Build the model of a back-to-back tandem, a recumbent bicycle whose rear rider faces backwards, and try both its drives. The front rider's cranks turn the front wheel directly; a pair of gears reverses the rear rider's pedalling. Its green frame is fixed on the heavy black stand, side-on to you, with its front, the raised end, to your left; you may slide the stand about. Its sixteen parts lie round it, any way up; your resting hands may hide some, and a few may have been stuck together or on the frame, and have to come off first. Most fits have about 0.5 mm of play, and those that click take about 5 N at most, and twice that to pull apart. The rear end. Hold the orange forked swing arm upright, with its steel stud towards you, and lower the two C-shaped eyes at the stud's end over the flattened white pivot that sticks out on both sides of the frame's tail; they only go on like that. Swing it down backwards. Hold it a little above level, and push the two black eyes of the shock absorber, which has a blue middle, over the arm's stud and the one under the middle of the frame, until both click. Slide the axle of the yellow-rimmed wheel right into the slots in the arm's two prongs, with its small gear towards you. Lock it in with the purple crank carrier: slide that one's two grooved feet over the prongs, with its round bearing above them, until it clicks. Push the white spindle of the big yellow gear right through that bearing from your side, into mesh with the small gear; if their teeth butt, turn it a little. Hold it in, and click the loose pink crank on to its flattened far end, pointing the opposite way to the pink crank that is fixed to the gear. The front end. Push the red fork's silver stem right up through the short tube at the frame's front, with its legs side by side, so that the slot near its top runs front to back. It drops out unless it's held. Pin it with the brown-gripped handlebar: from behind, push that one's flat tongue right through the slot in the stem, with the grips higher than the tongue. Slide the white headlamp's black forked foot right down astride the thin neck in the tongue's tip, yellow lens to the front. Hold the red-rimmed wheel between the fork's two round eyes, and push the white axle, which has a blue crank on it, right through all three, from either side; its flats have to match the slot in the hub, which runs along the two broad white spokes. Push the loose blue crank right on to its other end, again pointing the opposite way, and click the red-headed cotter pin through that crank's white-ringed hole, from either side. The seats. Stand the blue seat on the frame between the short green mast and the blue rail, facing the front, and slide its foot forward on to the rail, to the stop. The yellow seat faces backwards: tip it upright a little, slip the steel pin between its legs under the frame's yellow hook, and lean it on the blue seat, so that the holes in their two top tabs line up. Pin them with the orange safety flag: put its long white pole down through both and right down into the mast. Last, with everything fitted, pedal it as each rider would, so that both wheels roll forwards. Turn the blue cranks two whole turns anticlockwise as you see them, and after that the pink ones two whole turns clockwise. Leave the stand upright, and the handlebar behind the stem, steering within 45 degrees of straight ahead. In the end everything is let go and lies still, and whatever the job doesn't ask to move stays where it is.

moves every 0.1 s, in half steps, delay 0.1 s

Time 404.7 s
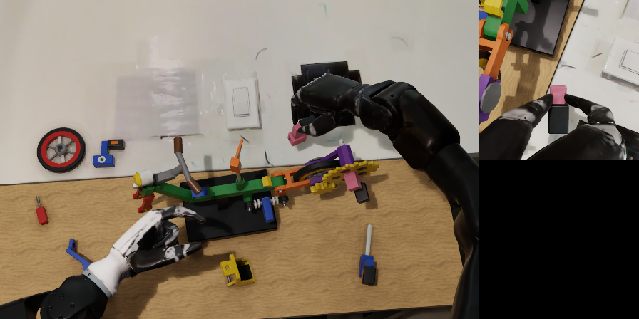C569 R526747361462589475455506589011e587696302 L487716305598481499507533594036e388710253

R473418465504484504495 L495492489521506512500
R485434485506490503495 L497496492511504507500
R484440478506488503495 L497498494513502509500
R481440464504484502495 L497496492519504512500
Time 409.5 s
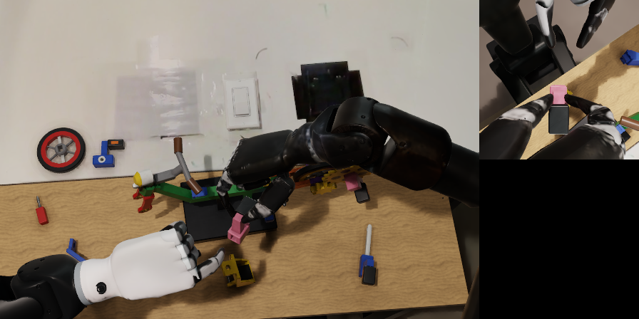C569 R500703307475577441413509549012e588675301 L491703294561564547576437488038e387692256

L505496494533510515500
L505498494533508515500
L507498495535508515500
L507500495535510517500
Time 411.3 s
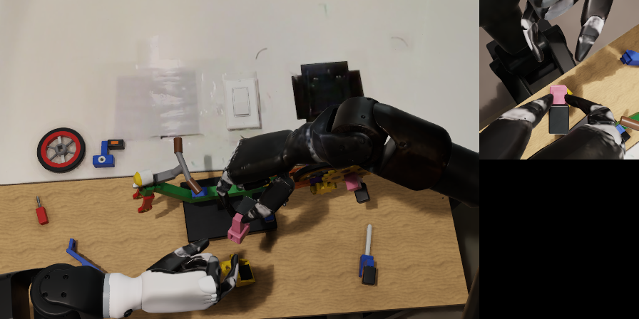C569 R500703306475577441413509549012e588675301 L495706296550542576586489450038e392685263

L521522514
L511516509
L509510511
L507508515
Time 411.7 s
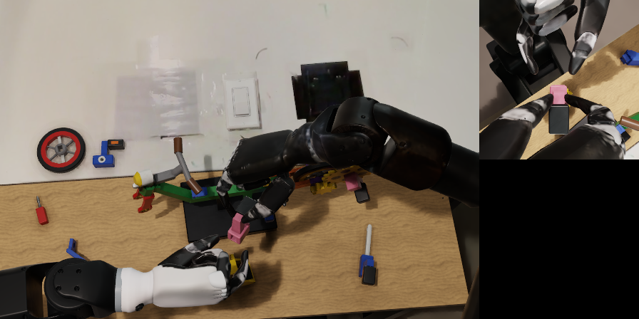C569 R500703306475577441413509549012e588675301 L498708299551541576585488449038e394688266

L509510513
L505508507
L505508507e505492507
L505508511e507492507
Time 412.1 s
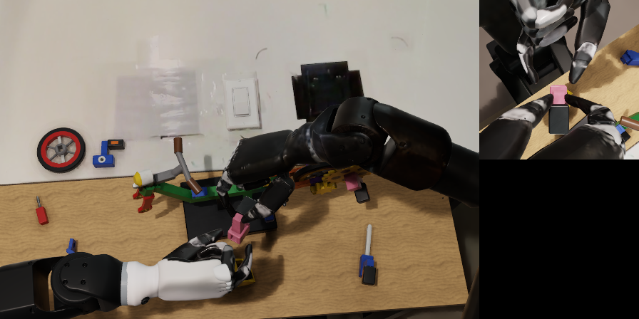C569 R500703306475577441413509549012e588675301 L499710301550541576586487450038e396689268

L507510511
L507504509
L504502504500500498460
L502502500500500498460
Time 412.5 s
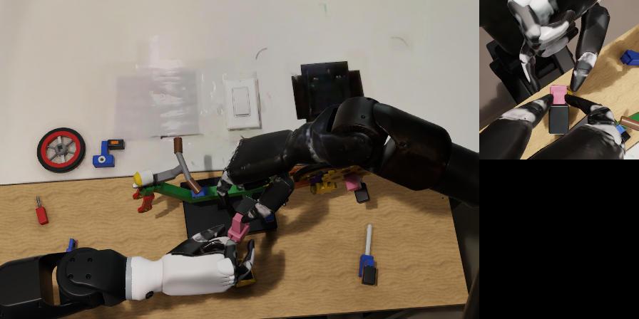C569 R500703306475577441413509549012e588675301 L500711303550542576586487451029e397689269

L502500498500502498485
L500500500500502500485
L502500498500502500485
hold
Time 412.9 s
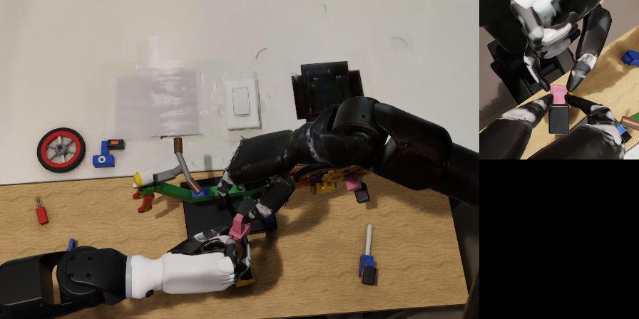C569 R500703306475577441413510549012e588675301 L500711303550541576586487451021e396690268

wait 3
R500500498500500500529 L479516490499498488490
R500500500500500500529 L460534480498496478490
R500500500500500500515 L457540470493498469490
R500500500498500500505 L460534474491500465490
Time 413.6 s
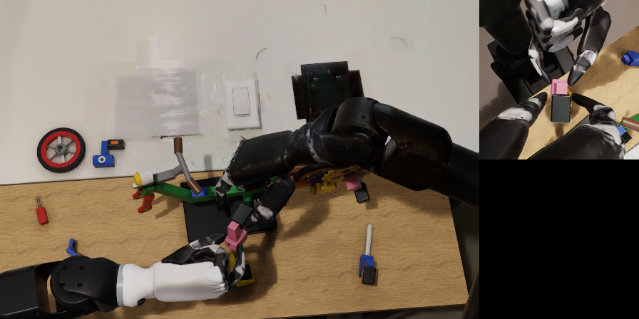C569 R500703306475577441413509549027e588675301 L497714299557533575582476449021e393697263

L474516479491502463490
L481506490493502463490e492588453
R508476503 L486498497496502461490e504596458
R514450505 L490498501494498459490
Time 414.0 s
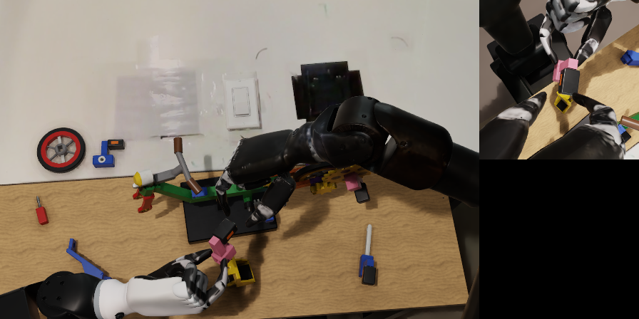C569 R500702307475576440413510549028e588674301 L493714295566520572572457446021e390710256

R519442508511502507500 L495500506492496461490
R521450508523502514500 L501502506491494463490
R526472506528502519506 L507502509491492463490e546610464
R526488506530504521506 L509502509490492461490e558620457
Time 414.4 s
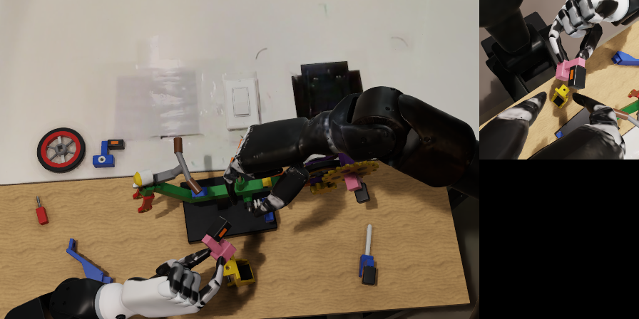C569 R503693308469580448414500550028e592671299 L493712296568504573559438448021e394725251

R524504504530504521506 L509502513488490459490
R524518506528504521505 L513502515490490461490
R520526504526502523505 L515496515492492461490e579588471
R516528503526504525500 L515492515494496459490e591588468
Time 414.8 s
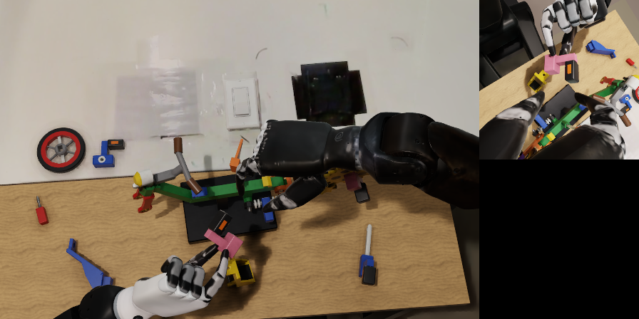C569 R506692310455583468417474549032e602674294 L496711298564490576542422454021e406744246

R514532503524504524505 L512492517494496459490
R514536501524504524500 L512492519494496459490
R512536501524504524500 L510488519494496459490e601558475
R510536497522504524500 L510486517496496459490e611556472
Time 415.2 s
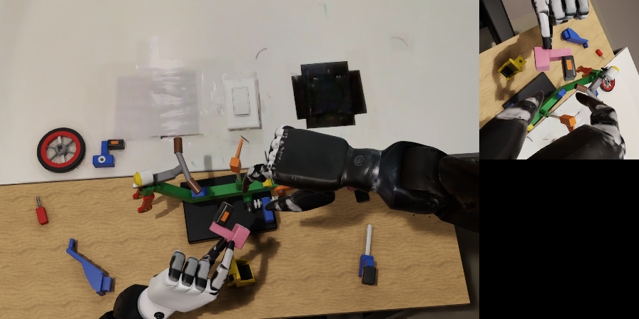C569 R507696311439578487425449543034e609683291 L498709301558475577520413456021e423757243

R511532495522504524505 L508488517496496457490
R511532493520504524505 L508488517496498459490
R513528493520506524505 L505494513496498476490e578522479
R513526493522506524500 L501500506497498492490e555518475
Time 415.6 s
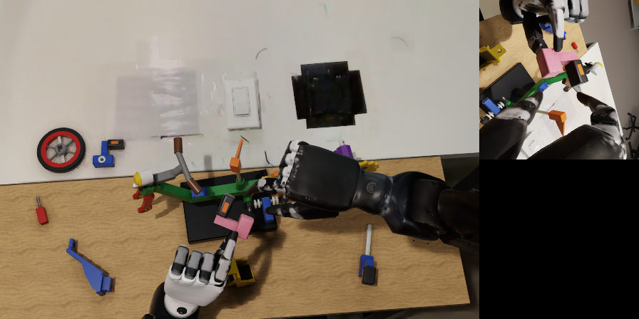C569 R508699311426567503437429531036e614694286 L500706303549461578497410457021e441765240

R513524489522506524500 L495504506
R513524487522506524500 L496504504
R513522485522506522505 L498502502
R513520485522508522505 Le534510479
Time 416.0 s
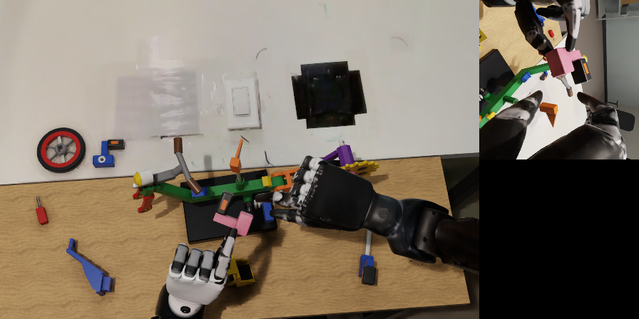C569 R511701309415549521454413515038e617705281 L500705304547461579495410458021e448767236

R512516481524508522500 Le542510476
R512518479524506522500 L494502503
R512518479524508522500
R510518481524510520500e492580461
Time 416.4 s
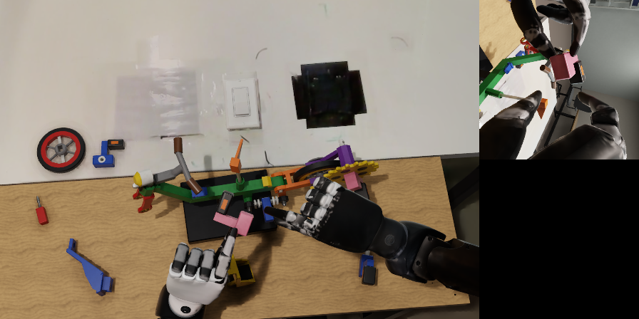C569 R513702306411531532467406499039e618715276 L500706304547461579495409458021e452768234

R508520479524510520500e486588457 Le531504487
R506520476524510522500 Le532504485
R502524480522514520500
R497522486522516520500
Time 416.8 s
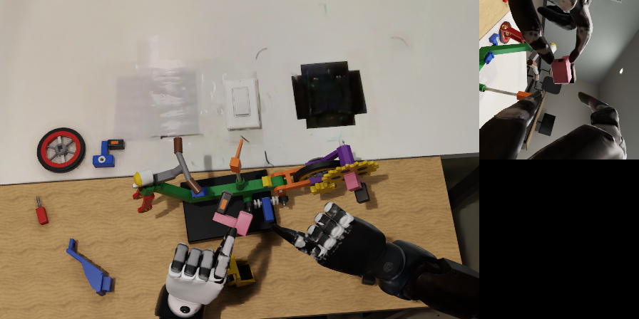C569 R514704302410510543479404479039e615729269 L500706304547461579495409458021e454769233

R489520487522516522500e446600451
R485520491520516522500e433606445
R488518495506510517500
R486514499501506512500
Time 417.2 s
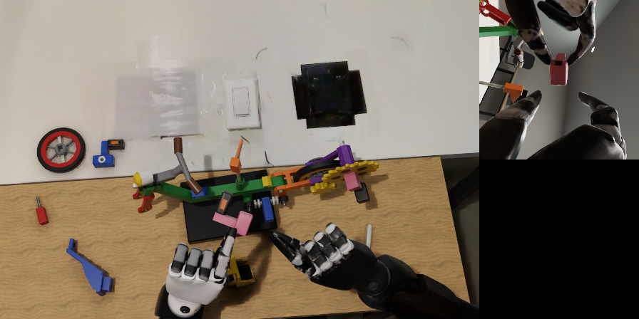C569 R512707299416489553490407464039e606745262 L500706304547461579495409458021e455769233

R486504503503506510500e452550471
R486502505505508513500e443554467
R484504502503508514500
R482506500503508512500
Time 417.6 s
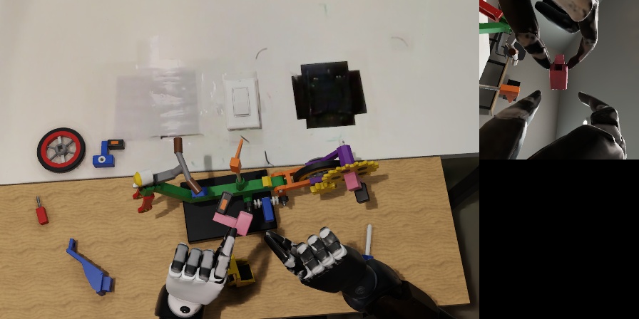C569 R510707300419481556493409460039e597753257 L500706304547461579495409458021e455769232

R488502501501506508500e450538471
R494502501e466528475
hold
R498504500
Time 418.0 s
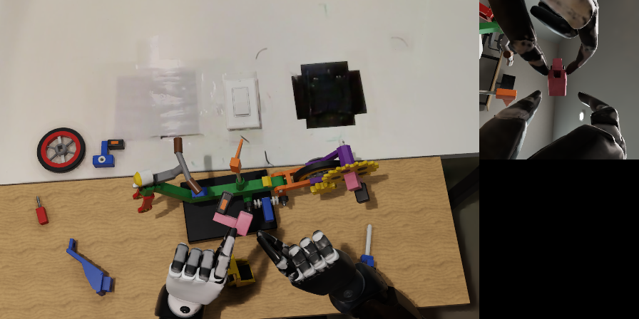C569 R508706300422477558497409459039e591758254 L500706304547461579495409458021e455769232

hold
R500504500
hold
hold
hold
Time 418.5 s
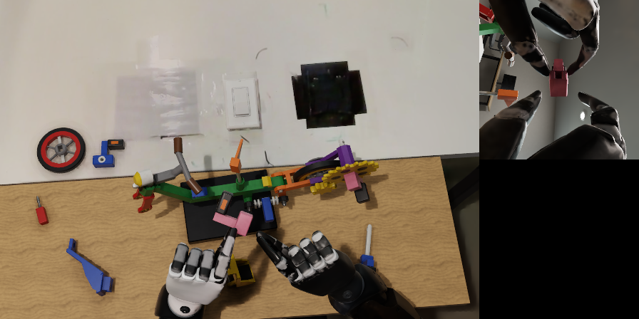C569 R508707300422477558496409459039e591758254 L500706304547461579495409458021e455769232

hold
R491496511498504500500
R484494519498508498500
R484490519498508498500
R485488515e462514498
R487486511e460516496
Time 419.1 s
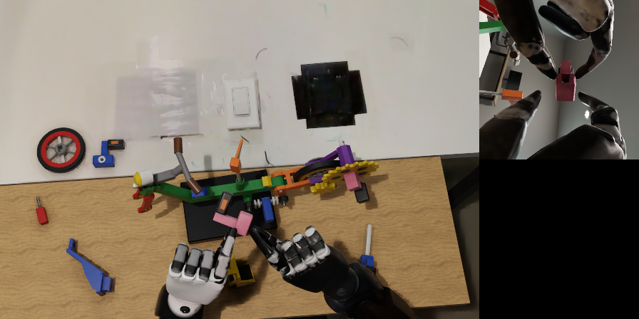C569 R506707303424480562491409460039e588759254 L500706304547461579495409458021e455769232

R487490509
R487494509
R487494511
R487492511
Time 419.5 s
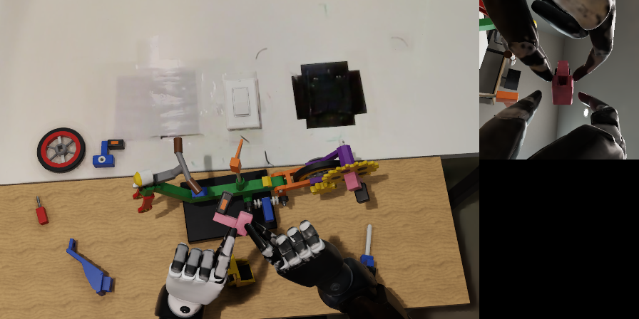C569 R504706305424480562493408461039e583760254 L500706304547461579495409458021e455769232

R489492507e480504504
R494494501502500500460e484504499
R498496500500500502460
R498498500500500502485
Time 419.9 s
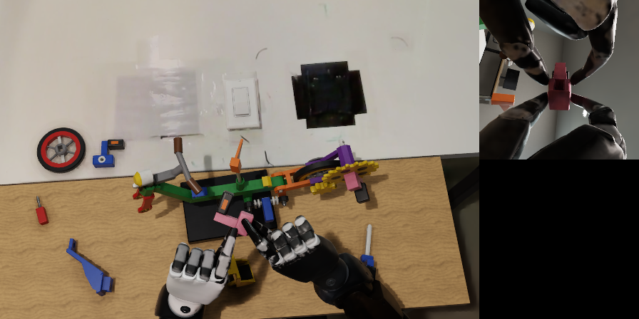C569 R502705306424479562493409460021e581761255 L500706304547462579496409459021e455769232

R498498500500500502485
R500498500500500502485
hold
hold
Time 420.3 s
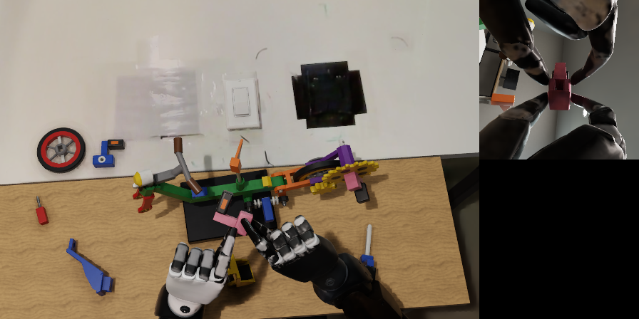C569 R502705306424479562493408460021e582760255 L500706304547462579496409459021e455769232

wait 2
R523494512494496501490 L500500500500502500529
R548488525488494501490 L500500500500500500529
R567482532484498504490 L500500500500500500517
R569482531480498504490 L500500500500500500505
R554484521484498502490
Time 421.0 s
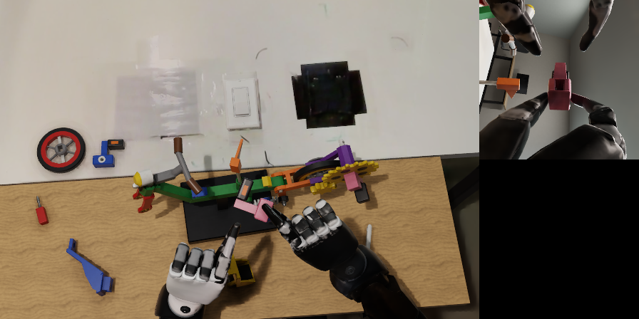C569 R511703311423483562498404471021e586759256 L500706304547462579496409459037e455769232

R552488519482500504490
R554490519473498510490
R557492517469500511490 L486510481
R555496515469502509490 L474520459
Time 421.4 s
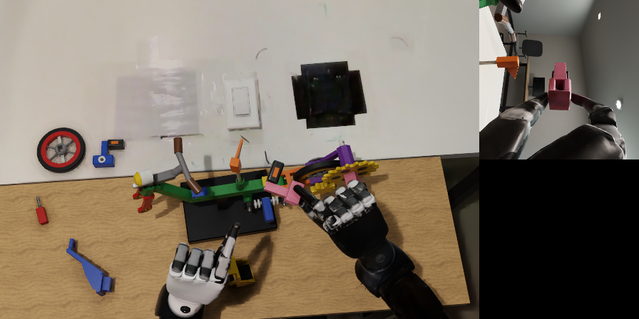C569 R521700316423489563505401489021e593756255 L500706303547461579495409458037e455769231

R557494511469502511490 L472522455501498510500e471510447
R561494510469504511490 L477520464500498522500e454504458
R567492510469504509490 L486516475499496532500
R571490509467502509490 L496514484498496538500
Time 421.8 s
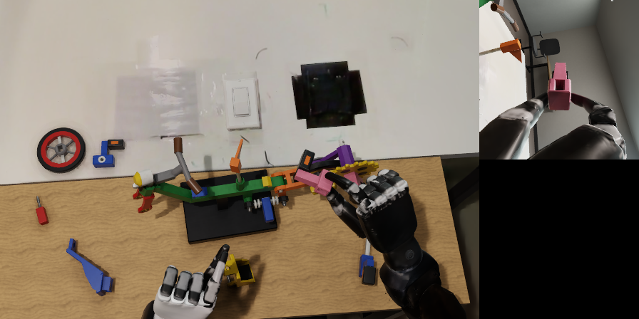C569 R533698319424497565514402512022e599755251 L496709296550464579503410457037e449770225

R575486511471504507490 L505514488499496536500
R575486509473504506490e538482479 L511516493499496534500
R556490507482502502490e520492484 L511512495500498524500
R555494509481504506490 L514514499500498524505
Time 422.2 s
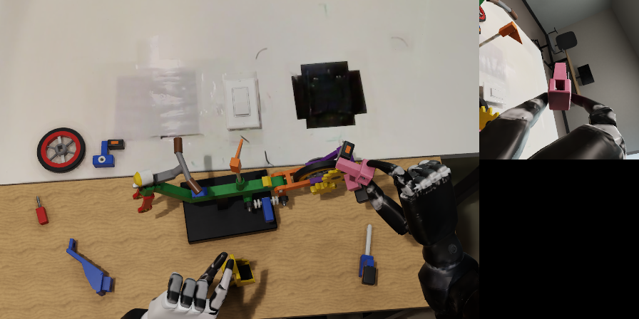C569 R547696322425506566520408532022e607751248 L497712294554478581526412459037e439769223

R563498514477502510490 L522520504497498530505
R557498513481502506490 L520516502498498526500
R559506518482504504490 L526520506499496528500
R562514522475504510490e513494487 L533530513499496534500
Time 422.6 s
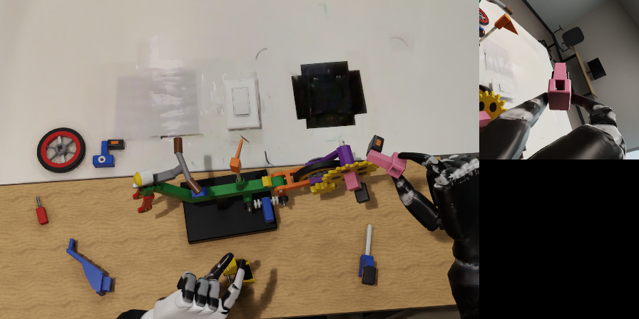C569 R557695324424510564526414545022e611749246 L501716295555490583542418462038e435767225

R545512516483504506490e499504492 L540536522499494536500
R520504506496504502490 L542538526498490538500
L547536531499490536500e483480555
L549532533501490534500e486478565
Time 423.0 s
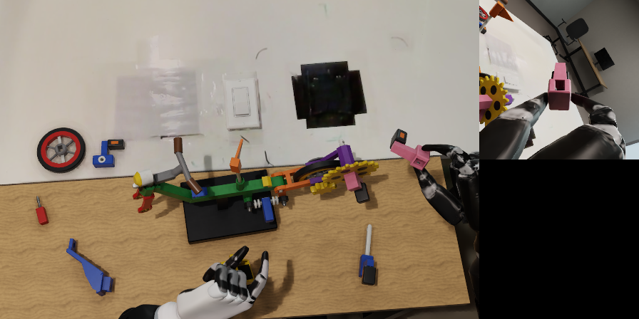C569 R565696327425513565530419551022e612748244 L508725300550506586565431468038e433766231

L532518519504496522500
Re484512502 L536516521504494520505
Re482514504 L547524535505486529505
L540516524504492518500e503480553
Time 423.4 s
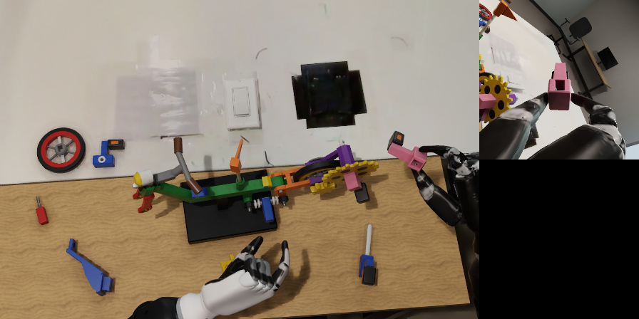C569 R564697327425514565530420552022e611749244 L516732307539515591581448474040e433762241

L548504521506494517500e506474563
L556510529510488527500
L548506525508490521500
Re481512506 L559496514510494517500e533474559
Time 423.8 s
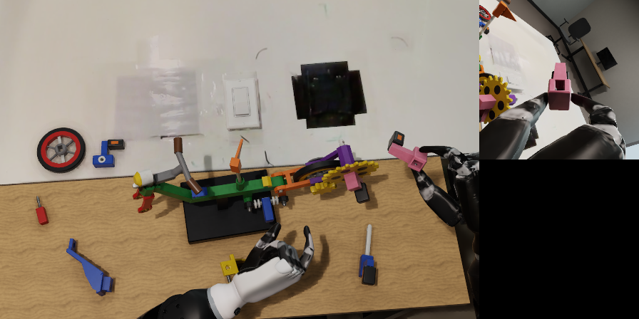C569 R564697327425514565530420552022e610750244 L525733312531515594589460477040e438759251

Re479514506 L567500516512490521500e540466568
L561496514512492519500
L566494504512494521500
L572502503514490527500e563464556
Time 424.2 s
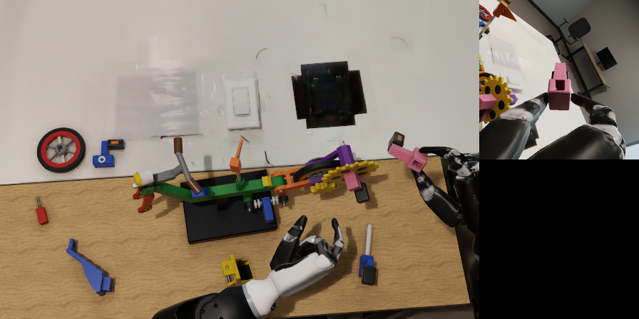C569 R564697327425514565530420552022e608752244 L535734315520513597595475483040e446754261

L562498498510494519500e545460554
Re481510506 L557502493514496523500
Re479512506 L557516495513492529500
L553526495513492533500
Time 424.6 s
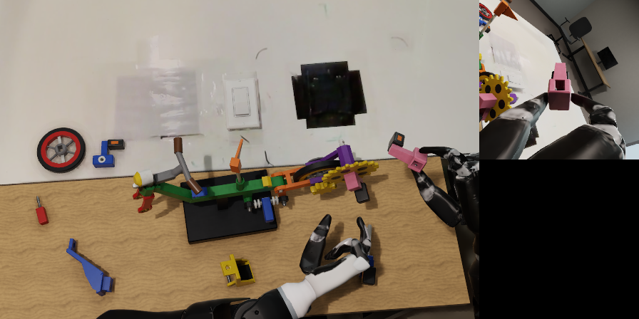C569 R564697327425514565530420552022e607752245 L546737315512509599599494489040e456747270

L547522492515492534500e550420569
L532520499519492536500e546410571
L524514504523492536500
L518502502514496521500
